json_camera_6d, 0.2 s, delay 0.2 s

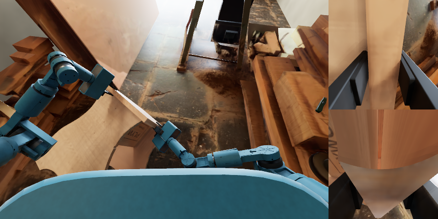R -45 97 825, -49 -39 78, 63 -78 1, 29. L -274 -97 751, 27 23 94, 58 -81 3, 28. Base. Camera 1262, -1 -59 -81
{"right": {"position": [-0.045, 0.097, 0.825], "rotation": [-0.600, -0.495, -0.628, 0.630, -0.777, 0.010], "gripper": 0.029}, "left": {"position": [-0.274, -0.097, 0.751], "rotation": [-0.769, -0.536, 0.349, 0.581, -0.813, 0.030], "gripper": 0.028}, "base": [0.000, 0.000, 0.000]}

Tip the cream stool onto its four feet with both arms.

{"right": {"position": [-0.052, 0.098, 0.816], "rotation": [-0.610, -0.475, -0.634, 0.622, -0.783, -0.012], "gripper": 0.017}, "left": {"position": [-0.281, -0.093, 0.743], "rotation": [-0.768, -0.536, 0.351, 0.577, -0.816, 0.015], "gripper": 0.017}, "base": [0.000, 0.000, 0.000]}
